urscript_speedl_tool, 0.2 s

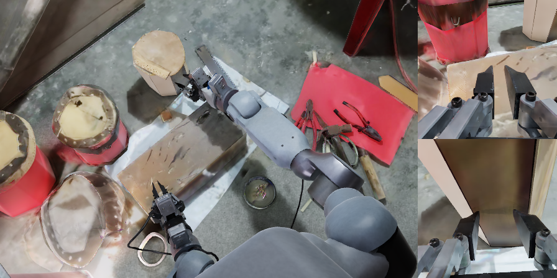R -90 1328 662, -65 53 55, 65 1 76, 38. L -150 1254 297, -40 40 82, 90 -1 44, 12. Camera 1452, 0 95 33, 100 0 0

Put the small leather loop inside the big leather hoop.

speedl(in_tool([0.049, 0.000, 0.046, 0.00, 0.00, 0.00]), a=5) # right
rq_move(159) # right
speedl(in_tool([-0.058, -0.090, -0.094, 0.17, -0.17, -0.08]), a=5) # left
rq_move(203) # left
